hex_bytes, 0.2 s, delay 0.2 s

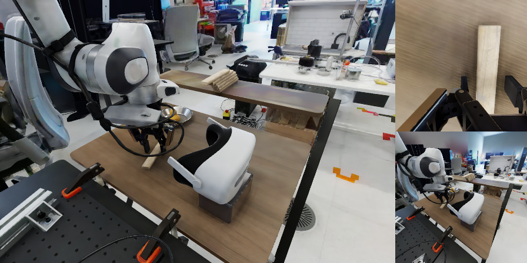R -144 388 495, 0 100 -1, -97 1 25, 47. Camera 404, -2 55 84, 100 4 0

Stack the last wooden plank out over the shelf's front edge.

8018017F7800800800727
